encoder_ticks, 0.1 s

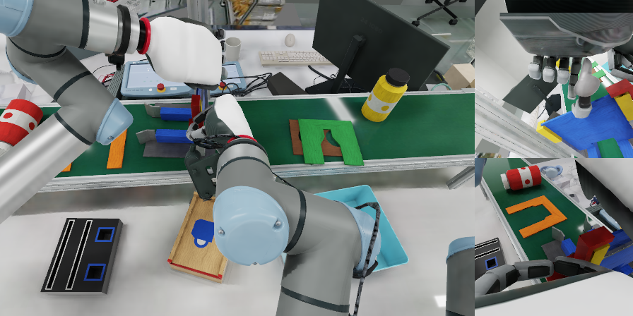R joints 27 -44 117 -102 -312 -194, 579 66 369, 41 77 -49, 88 -47 0, 0, tips -24 112 197, -22 127 202, -33 93 138, -54 91 136, -77 93 132. L joints -58 -142 -87 -153 229 -30, 702 58 400, 50 7 -86, 2 -100 -6, 18, tips 4 111 194, 7 147 197, 21 107 130, 41 110 127, 63 116 119. Camera 182 11 825, 56 -6 -83, -4 -100 5
2354,1552,3378,885,-1504,-159,0,-24,112,197,-22,127,202,-33,93,138,-54,91,136,-77,93,132,1393,432,1057,306,4655,1706,18,4,111,194,7,147,197,21,107,130,41,110,127,63,116,119

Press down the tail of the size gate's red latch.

2355,1549,3372,892,-1503,-159,0,-24,112,197,-22,127,202,-33,93,138,-54,91,136,-77,93,132,1395,433,1065,298,4656,1707,25,4,112,194,7,146,197,21,107,130,41,110,127,63,116,119
